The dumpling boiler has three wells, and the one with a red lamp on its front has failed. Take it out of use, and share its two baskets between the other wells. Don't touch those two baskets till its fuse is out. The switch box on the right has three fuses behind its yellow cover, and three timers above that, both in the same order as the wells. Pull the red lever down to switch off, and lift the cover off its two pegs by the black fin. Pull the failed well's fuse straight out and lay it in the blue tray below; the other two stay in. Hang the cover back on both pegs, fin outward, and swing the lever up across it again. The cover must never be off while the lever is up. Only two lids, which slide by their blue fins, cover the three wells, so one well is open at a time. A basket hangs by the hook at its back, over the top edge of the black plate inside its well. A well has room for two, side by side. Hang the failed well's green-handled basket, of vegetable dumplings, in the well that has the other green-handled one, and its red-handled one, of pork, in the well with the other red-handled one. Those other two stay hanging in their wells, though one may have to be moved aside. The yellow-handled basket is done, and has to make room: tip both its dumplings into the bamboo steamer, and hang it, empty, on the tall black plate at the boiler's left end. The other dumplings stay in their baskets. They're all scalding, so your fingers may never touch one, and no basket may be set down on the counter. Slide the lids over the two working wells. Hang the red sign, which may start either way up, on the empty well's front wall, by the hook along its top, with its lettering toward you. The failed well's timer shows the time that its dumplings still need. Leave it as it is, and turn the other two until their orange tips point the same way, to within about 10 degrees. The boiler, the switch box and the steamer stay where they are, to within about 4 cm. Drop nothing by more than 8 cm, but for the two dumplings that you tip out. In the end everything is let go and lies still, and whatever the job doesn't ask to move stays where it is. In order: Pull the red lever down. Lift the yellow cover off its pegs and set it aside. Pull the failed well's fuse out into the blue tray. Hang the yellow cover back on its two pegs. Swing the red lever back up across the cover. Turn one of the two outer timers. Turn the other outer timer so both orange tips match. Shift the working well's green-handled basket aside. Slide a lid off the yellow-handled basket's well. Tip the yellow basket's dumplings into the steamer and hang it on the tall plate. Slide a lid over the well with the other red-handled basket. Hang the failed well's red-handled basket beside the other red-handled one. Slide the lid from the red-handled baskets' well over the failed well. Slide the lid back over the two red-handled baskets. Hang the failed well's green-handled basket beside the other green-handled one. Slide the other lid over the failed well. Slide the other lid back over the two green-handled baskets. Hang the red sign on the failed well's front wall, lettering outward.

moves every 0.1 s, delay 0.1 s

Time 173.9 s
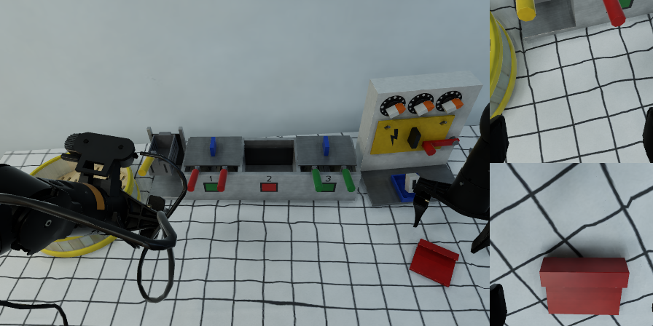C544 R575631337490599492584504446085 L452602332511579560598503478079

L437512466497481499505
L451512472496484500500
L463512476495488500500
L475512481494491500500
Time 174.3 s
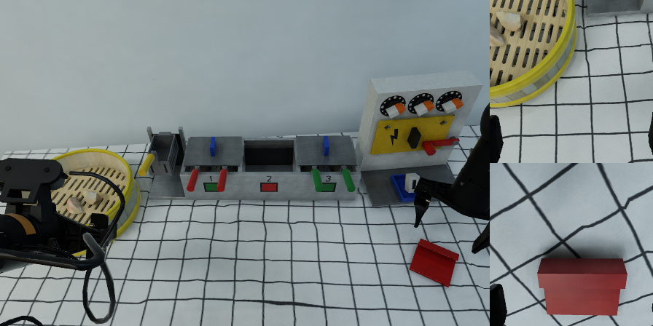C544 R576631337490599491584504446085 L435602325503577564600502493084

L484512484494494499500
L488513485493494499500
L490513486493495499500
L490513486492495499500
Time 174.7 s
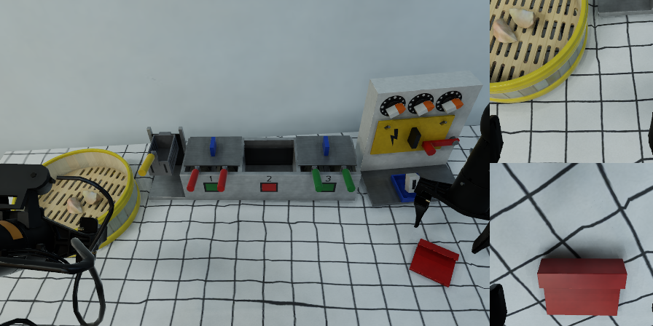C544 R576631337490599491584504446085 L433602324502576565600502495084

L489512486493495499500
L492511487493496499500
L496509490494497500500
L498506494496499500500
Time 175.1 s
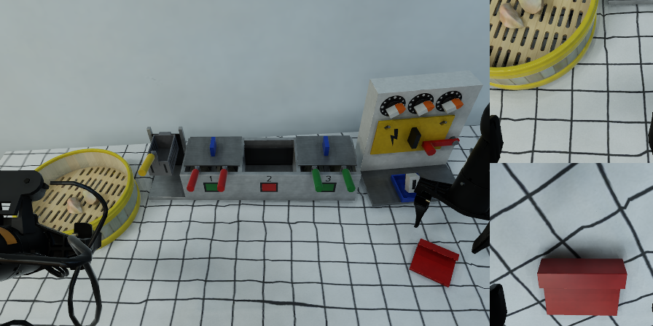C544 R576631337490599491584504446085 L431604321500578562600501499084

L498503497
hold
hold
hold
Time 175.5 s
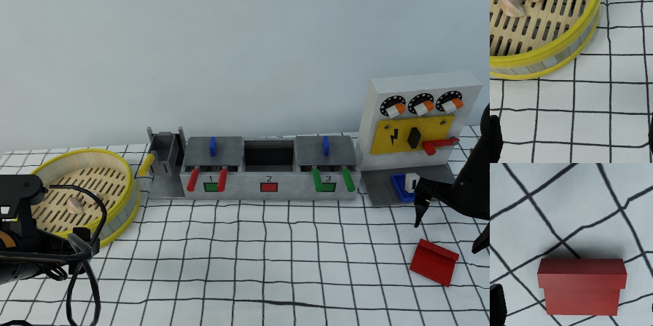C544 R576631337490599491584504446085 L430605320499580560600501500084

hold
R499508497499499499500
R497517494497499499500
R496525491496499499500
R494528490496499499500
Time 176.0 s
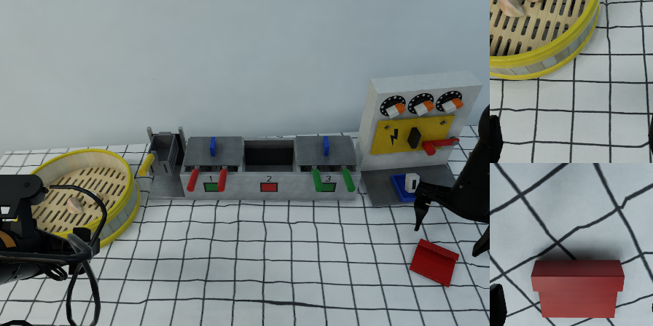C544 R576633335490599489584502446085 L431605320499580560600501499084

R495520494
R496511497
R497504499
R497502499
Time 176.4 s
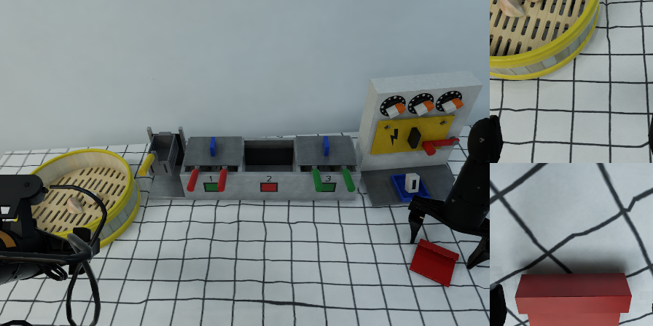C544 R576639334491599486584500446085 L431605320499580560600501500084

R498502498
R498502498
R498502499
hold
hold
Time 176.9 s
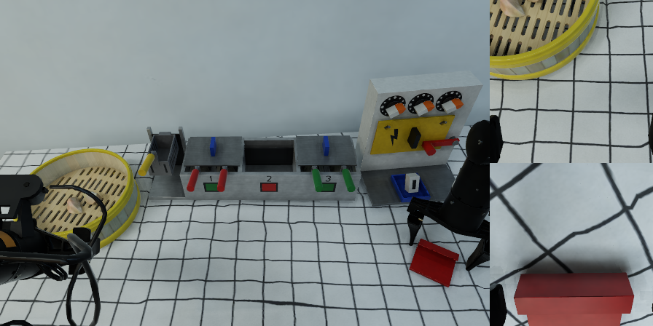C544 R575640333491599486585500447085 L431605320499580560600501500084

hold
hold
R500500500500500500466 L513501504507512507500
R500500500500500500466 L526501508513524514500
